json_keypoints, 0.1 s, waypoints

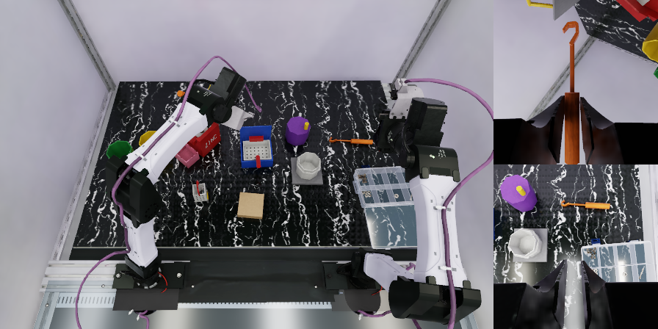R 296 -327 288, 81 0 -58, 1 -100 0, 11. L 442 174 277, 70 31 -65, -71 37 -60, 16. Camera -176 11 952, 51 1 -86, 0 -100 -1
{"right": {"points": [198.8, -327.3, 357.7, 296.4, -311.3, 287.9, 296.5, -342.1, 287.9]}, "left": {"points": [358.3, 137.7, 354.9, 429.3, 180.9, 266.6, 454.8, 167.7, 287.9]}}

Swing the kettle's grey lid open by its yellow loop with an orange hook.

{"right": {"points": [198.4, -327.5, 358.4, 295.8, -311.6, 288.6, 296.0, -340.9, 288.4]}, "left": {"points": [287.7, 131.1, 350.4, 354.4, 144.9, 251.1, 370.1, 143.0, 263.4]}}
